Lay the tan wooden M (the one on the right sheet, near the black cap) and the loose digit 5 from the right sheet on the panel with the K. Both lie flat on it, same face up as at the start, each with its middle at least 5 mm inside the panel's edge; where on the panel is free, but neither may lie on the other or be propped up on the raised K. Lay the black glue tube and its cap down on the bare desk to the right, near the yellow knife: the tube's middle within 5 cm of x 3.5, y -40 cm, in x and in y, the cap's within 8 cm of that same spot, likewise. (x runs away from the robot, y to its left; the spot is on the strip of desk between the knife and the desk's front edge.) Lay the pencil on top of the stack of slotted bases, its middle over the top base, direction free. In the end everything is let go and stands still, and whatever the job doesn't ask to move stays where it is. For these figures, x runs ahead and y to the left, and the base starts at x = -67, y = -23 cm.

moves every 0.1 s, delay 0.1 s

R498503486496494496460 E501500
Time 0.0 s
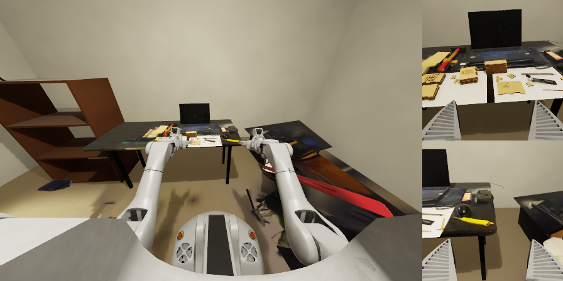C530 R566617446500543590600501500119e555597289 L448616446499544590600503499119e438595290 E500530

R496507472491488493460
R499509465489487491460
R500509464489487490466
R499509465489486490476
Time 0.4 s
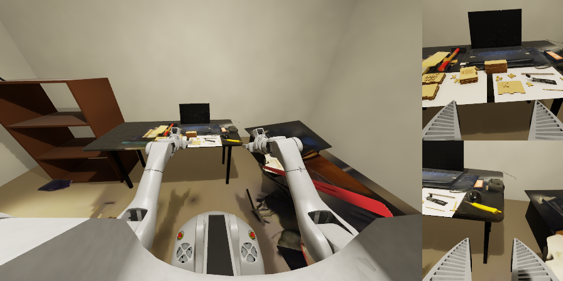C530 R564620436490554584599493516056e565597289 L448616446499544590600503499119e438595290 E500530

R501508465489487491500
R502505467489487491500
R501505467490486490500
R504504467490487489500
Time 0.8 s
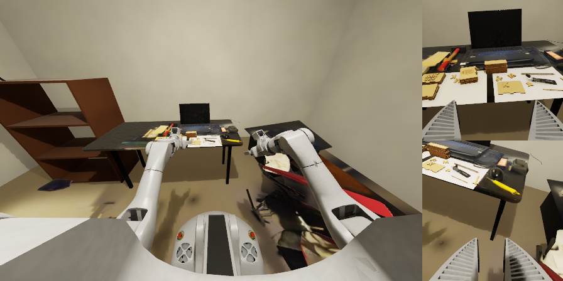C530 R560624421480568571591487538041e583593290 L448616446499544590600503499119e438595290 E500530

R511504468490489488500e574448513
R511504464488487487500e565443515
R516503463488486486500e555442515
R521494476492488488500
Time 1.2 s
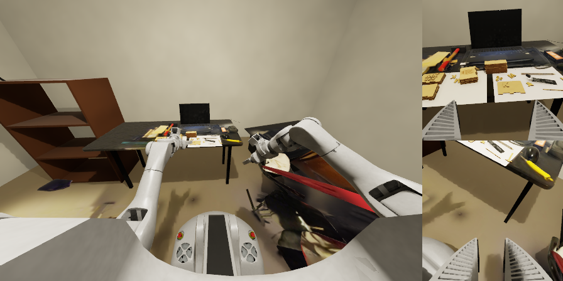C530 R557630405477581554579484559041e606579294 L448616446499544590600503499119e438595290 E500530

R507494476492488491500
R503496474492487491500
R502495474492487491500
R502495476492487491500
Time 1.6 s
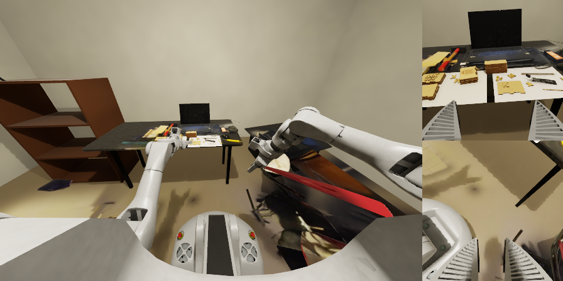C530 R558634388480592534561485577041e616561299 L448616446499544590600503499119e438595290 E500530

R501493477492487491500
R499493478493487491500
R498492479493487492500
R496494480493487493500
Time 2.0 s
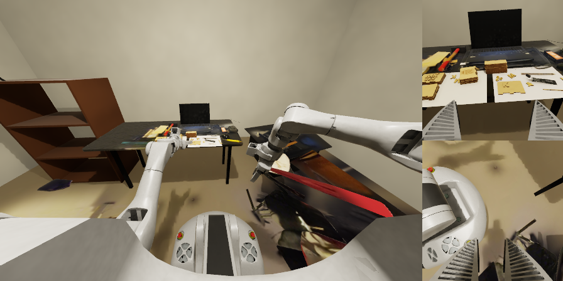C530 R558636376487597518546490588041e618550304 L448616446499544590600503499119e438595290 E500530

R495495483494489494500
R494496487496491495500
R496496494498495497500
R497498494498496498500e498484507
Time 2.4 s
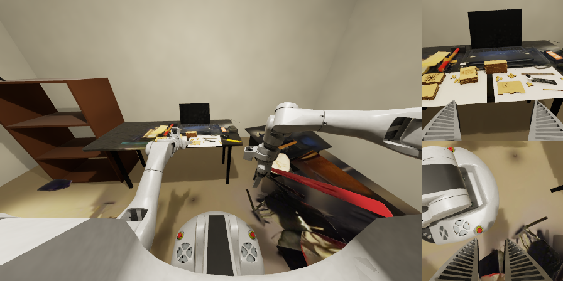C530 R557636368493599508533495594041e616543309 L448616446499544590600503499119e438595290 E500530

R499500491497495497500e498482507
R497495498499495498500
R497497498499496499500
R499500495499497498500
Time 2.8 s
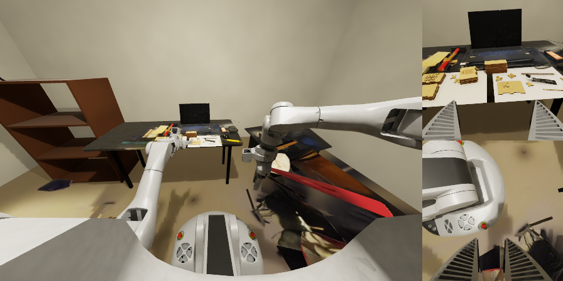C530 R557636364496600503526498597041e615538312 L448616446499544590600503499119e438595290 E500530

R499500495499497498500
R499500494498497498500e496485506
R499500495498497498500e496483507
R498495504
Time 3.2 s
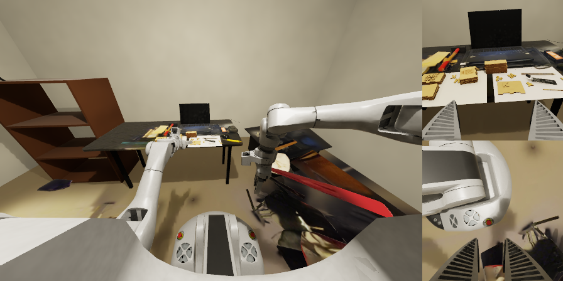C530 R557638360499600499523501597041e614536313 L448616446499544590600503499119e438595290 E500530

R498497503
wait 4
B504502501
B509504501
B513506500
B517508500
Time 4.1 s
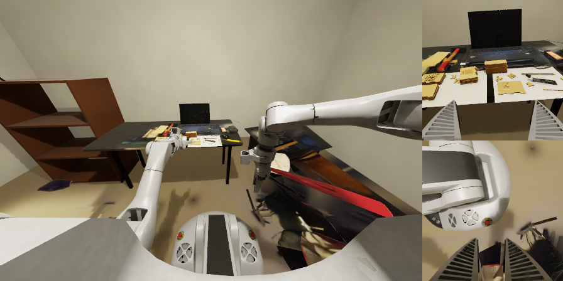C530 R556630352500600500523500597041e612528304 L449610439501544590600503498119e436589283 E500530

B519509500
B520509500
B520509500
B520509500
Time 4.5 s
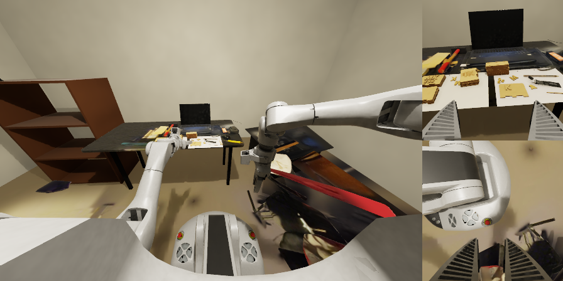C530 R557633358500600500523500597041e613531310 L450613444500544590600503498119e438592288 E500530

B520509500
B520510500
B519510500
B519510500
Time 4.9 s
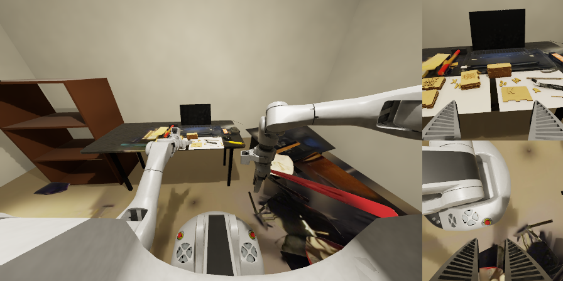C530 R556635361500600500522500597041e613532314 L449614447500544590600503498119e438593291 E500530

B519509500
B520509500
B520509500
B520509500
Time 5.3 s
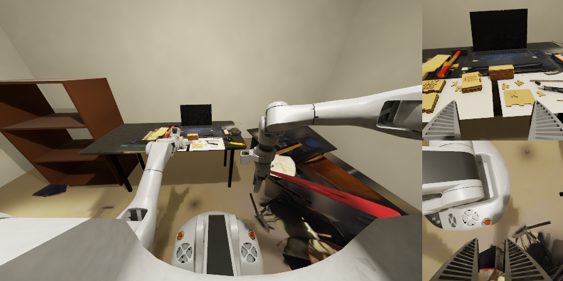C531 R555634356500600500522500598041e612531309 L447613441499544590600503499119e437592285 E500530

B520510500
B520510500
B520510500
B520510500
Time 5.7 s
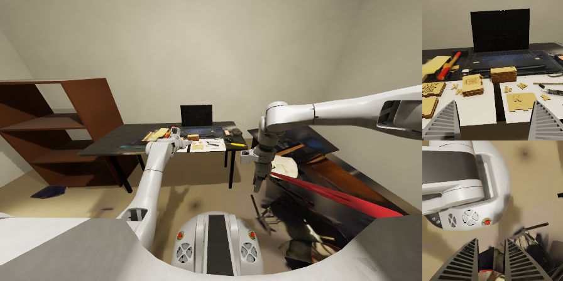C530 R557631357500600500523500597041e613529310 L450611443500544590600503498119e438590287 E500530

B520509500
B520509500
B520509500
B520509500
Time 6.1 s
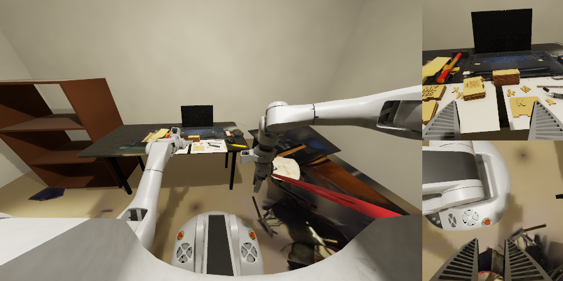C530 R553631357500600500522500597041e609529310 L445611443500544590600503498119e434590287 E500530

B520510500
B520510500
B519510500
B519510500
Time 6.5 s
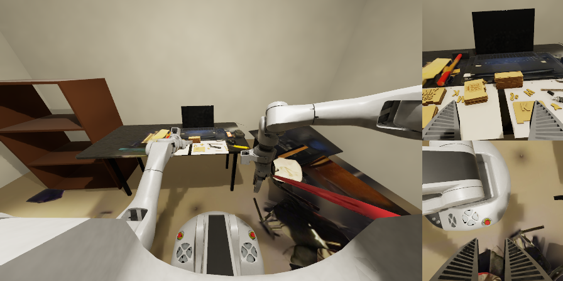C530 R555633356500600500522500598041e612530309 L447612442500544590600503499119e436592285 E500530

B519509500
B520509500
B520509500
B520509500
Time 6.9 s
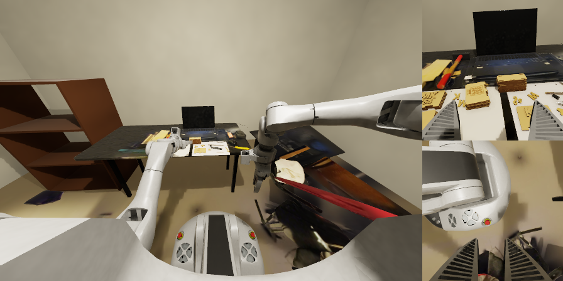C530 R557633356500600500522500598041e613530309 L448612441499544590600503499119e438592285 E500530

B520510500
B520510500
B520510500
B520510500
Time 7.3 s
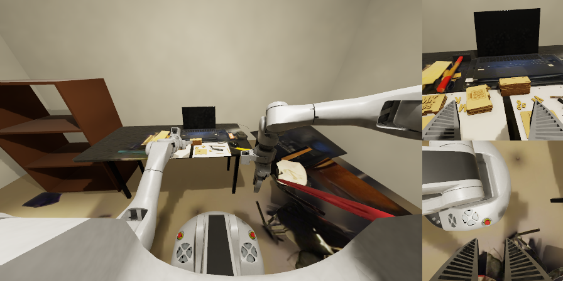C530 R555634359500600500523500597041e611531311 L448613445500544590600503498119e436592289 E500530

B520509500
B520509500
B520509500
B520509500
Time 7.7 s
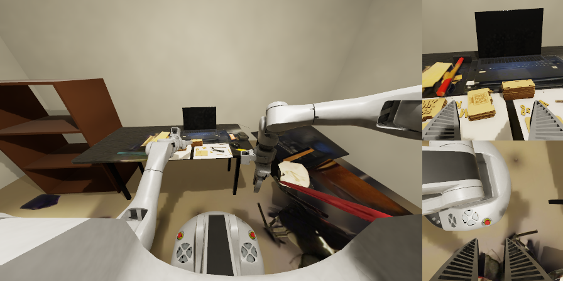C530 R553632356500600500524500597041e608530307 L447612444502544590600503496119e432591288 E500530

B520510500
B519510500
B519510500
B519510500
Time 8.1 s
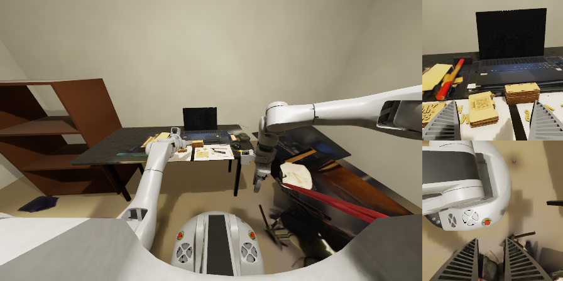C530 R554631358500600500522500597041e610528311 L446610444500544590600503498119e435590288 E500530

B520509500
B520509500
B520509500
B520509500
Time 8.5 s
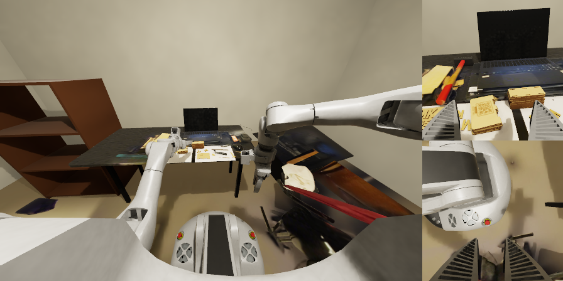C530 R555631356500600500521500598041e612528309 L447610440499544590600503499119e437589284 E500530

B520510500
B520510500
B520510500
B520510500
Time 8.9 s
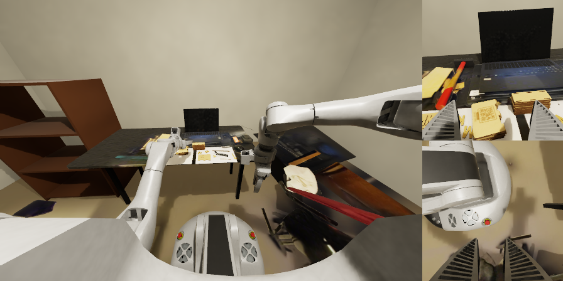C530 R554634354500600500523500597041e610531306 L447613441501544590600503497119e435593284 E500530

B520509500
B520509500
B520509500
B520509500
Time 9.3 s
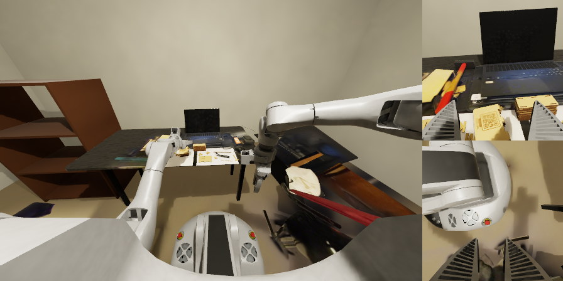C530 R553634359500600500523500597041e609532312 L445614445500544590600503498119e434593289 E500530

B520510500
B520510500
B519510500
B519510500
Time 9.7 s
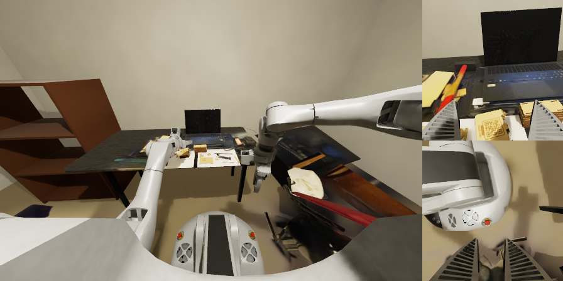C529 R556629358500600500523500597041e612526310 L449608445501544590600503497119e437588289 E500530

B519509500
B520509500
B520509500
B520509500
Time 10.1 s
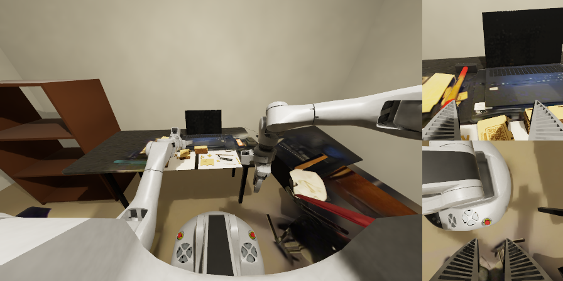C530 R554632357500600500523500597041e610529309 L447611444501544590600503497119e435591288 E500530

B520510500
B520510500
B520510500
B520509500
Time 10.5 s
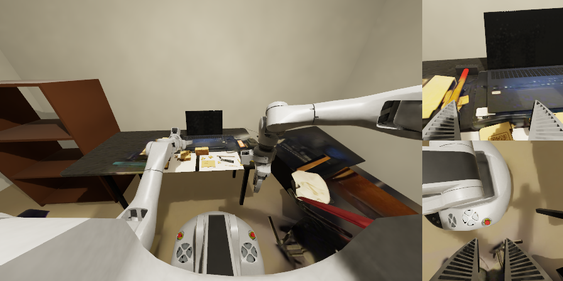C530 R554631356500600500523500597041e610529309 L447611442500544590600503498119e435590286 E500530

B520509500
B520509500
B520509500
B520510500
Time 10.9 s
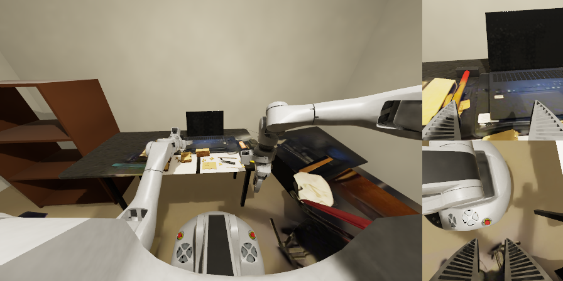C530 R555633359500600500523500597041e611531311 L448612445501544590600503498119e436592289 E500530

B520510500
B519510500
B519510500
B519509500
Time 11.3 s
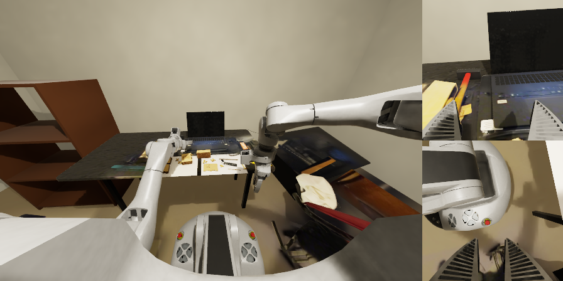C530 R554632357500600500523500597041e611530309 L447612444500544590600503498119e435591287 E500530

B520509500
B520509500
B520509500
B520510500
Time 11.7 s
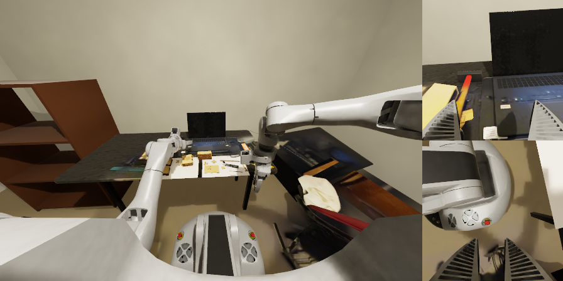C530 R557634357500600500522500598041e614531310 L449613443500544590600503499119e438593286 E500530

B520510500
B520510500
B520510500
B520509500
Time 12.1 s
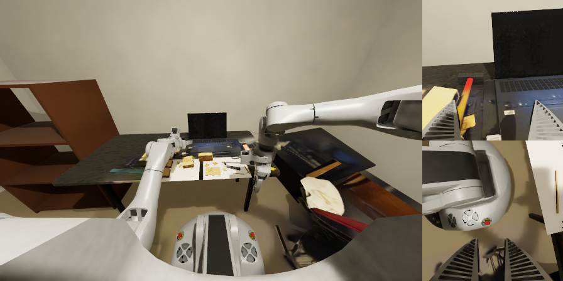C529 R555629360500600500522500597041e612526312 L448608446500544590600503498119e437587289 E500530

B520509500
B520509500
B520509500
B520510500
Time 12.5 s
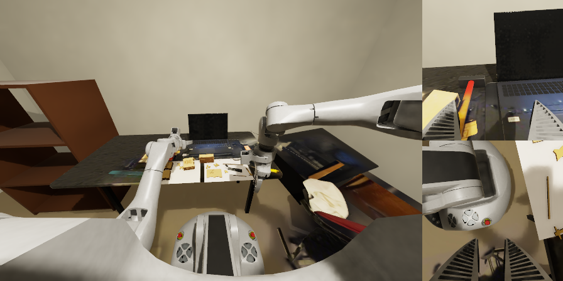C530 R554633356500600500523500597041e610531308 L447613442500544590600503498119e435592286 E500530

B520510500
B519510500
B519510500
B519509500
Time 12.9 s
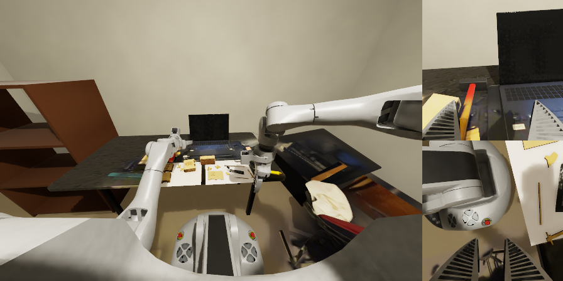C530 R554633357500600500522500598041e611530310 L447612443500544590600503498119e436591287 E500530

B520509500
B520509500
B520509500
B520510500
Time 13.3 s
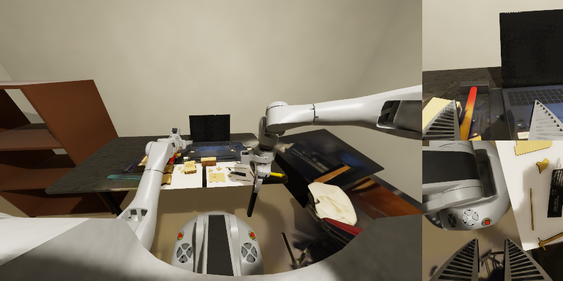C529 R555631357500600500522500598041e612528310 L448610443500544590600503499119e437589286 E500530

B520510500
B520510500
B520510500
B520509500
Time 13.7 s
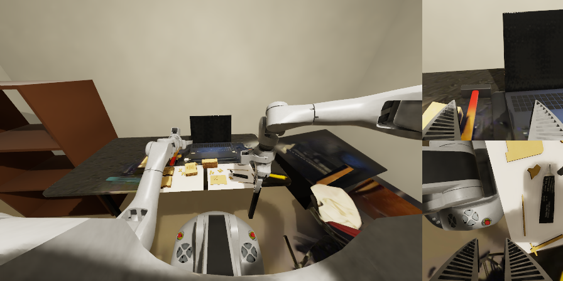C530 R551631361500600500522500598041e607528314 L443610446499544590600503499119e432590290 E500530

B520509500
B520509500
B520509500
B520510500
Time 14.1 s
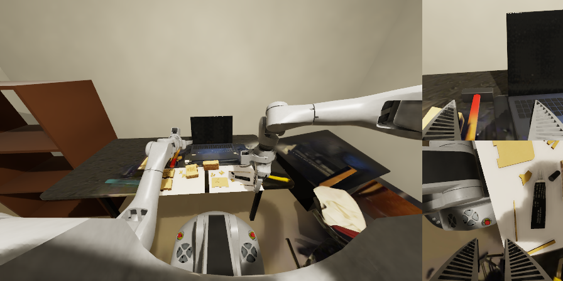C530 R555634358500600500522500598041e612532311 L447614444499544590600503499119e437593287 E500530

B520510500
B519510500
B519510500
B519509500
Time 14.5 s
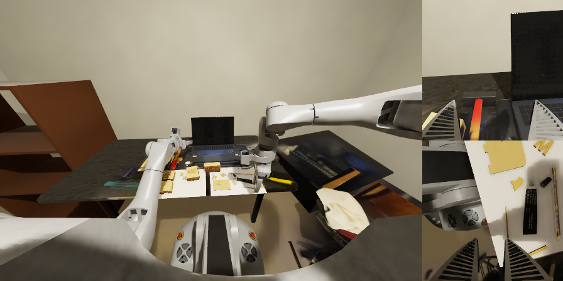C529 R555630357500600500523500597041e611527309 L448609444501544590600503497119e435589288 E500530

B520509500
B520509500
B520509500
B520510500
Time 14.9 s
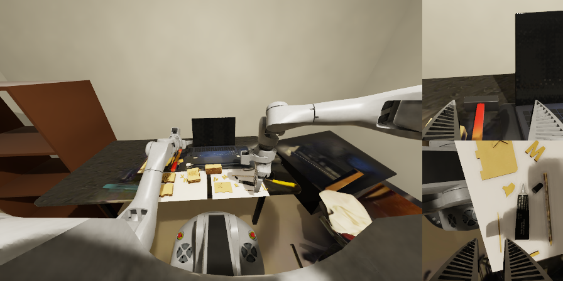C530 R555630357500600500523500597041e611528309 L448610443500544590600503498119e436589287 E500530

B520510500
B520510500
B520510500
B520509500
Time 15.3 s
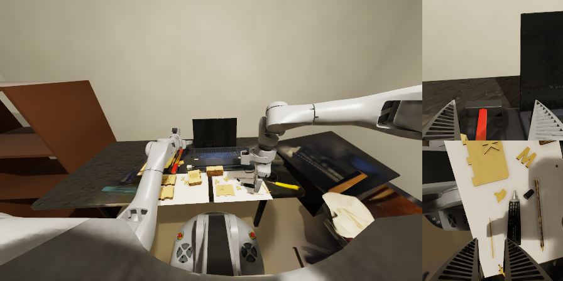C529 R555632354500600500523500597041e611529306 L448611441501544590600503497119e435591285 E500530

B520509500
B520509500
B520509500
B520510500
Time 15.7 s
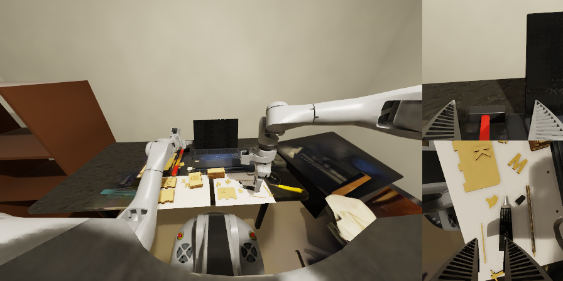C530 R555633359500600500523500597041e611530311 L448612446501544590600503498119e435591289 E500530

B520510500
B519510500
B519509500
B519509500
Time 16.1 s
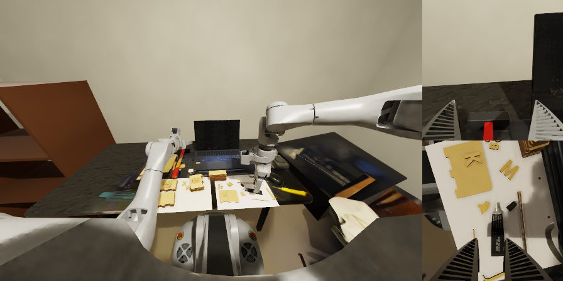C530 R554635359500600500522500597041e610533312 L446615445500544590600503498119e435594289 E500530

B520509500
B520509500
B515508500
B511506500
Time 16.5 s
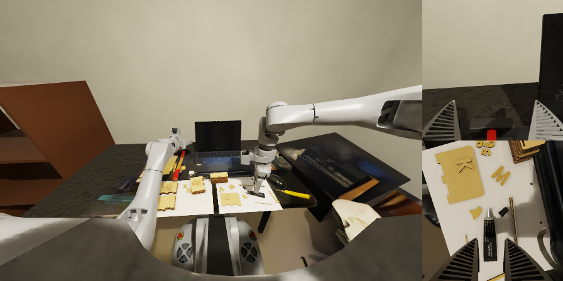C530 R552634359500600500522500598041e609532311 L444614444499544590600503499119e434593287 E500530

B506504500
hold
hold
hold
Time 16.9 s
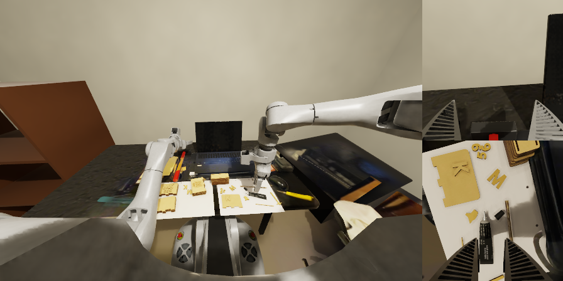C529 R557635356500600500522500597041e613533308 L449614442500544590600503498119e438593285 E500530

R498508496500499500500
R496514493
R494516491499498501500
R494513492e499499501
R496510495e498495502
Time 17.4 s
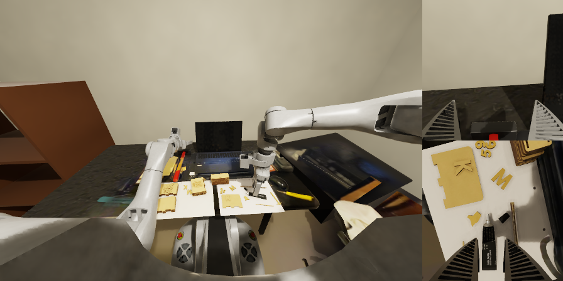C529 R555641353499600499521501598041e613534308 L449614442500544590600503498119e438593285 E500530

R498505501
R499505502
R500508499
R500509498
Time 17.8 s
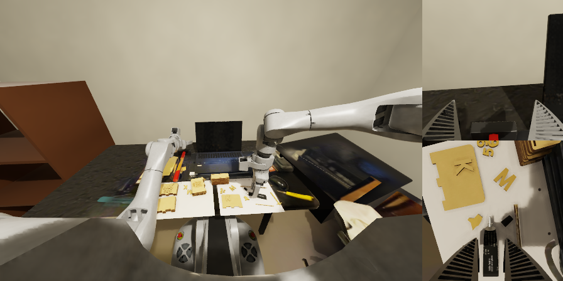C529 R554642354499600500520500598041e612533309 L449614442500544590600503498119e438593285 E500530

R500507498e498493503
R500505498e498489503
R498499505
R499500503
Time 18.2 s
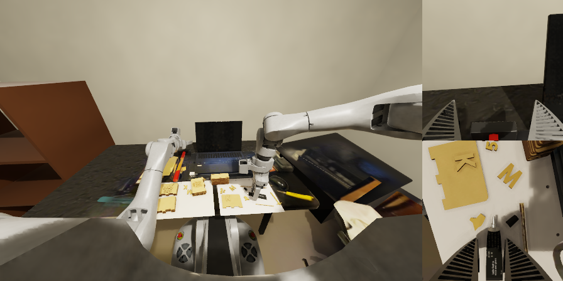C529 R555645353499600499520501598041e612532309 L449614442500544590600503498119e438593285 E500530

hold
hold
Re499494502
Re499494502
hold
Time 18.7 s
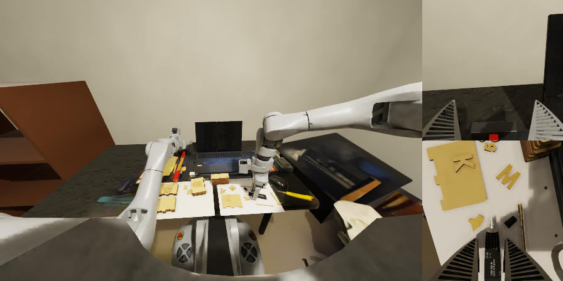C529 R555645353499600499520501598041e612531310 L449614442500544590600503498119e438593285 E500530

hold
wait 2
R500500500500499500495
R500500500500499500495
R500500500500500500492
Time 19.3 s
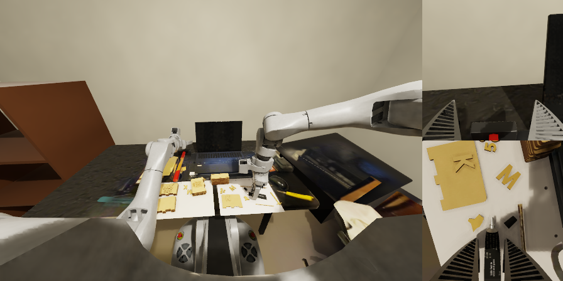C529 R555645353499600499520501598036e612530310 L449614442500544590600503498119e438593285 E500530

R500500500500500500492
R500500500500500500492
R500500500500500500492
R500500500500500500492
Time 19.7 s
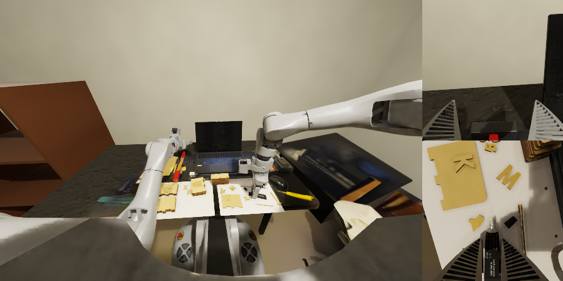C529 R555645353499600499520501598025e612530310 L449614442500544590600503498119e438593285 E500530

R500500500500500500492
R500500500500500500492
R500500500500500500495
R500500500500500500495
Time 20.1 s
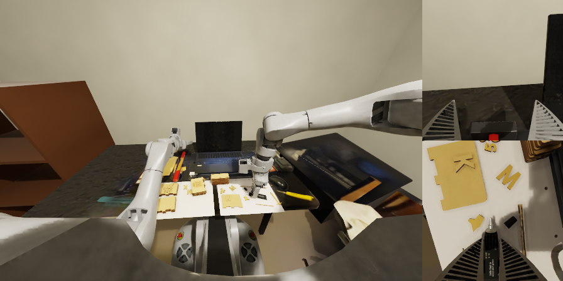C529 R555645353499600499520501598021e612530310 L449614442500544590600503498119e438593285 E500530

R500496500500500500506
R500491500
R500482501
R500476502
